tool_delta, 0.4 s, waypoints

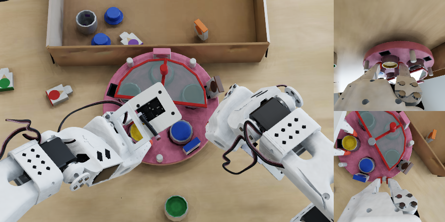R 69 650 293, -23 90 38, 59 -18 79, 8. L -30 661 274, 50 74 45, -51 -17 84, 28. Camera 700, 1 91 42, 100 -1 0

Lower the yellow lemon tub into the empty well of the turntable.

R500501500500501500492 L491498482500500500515
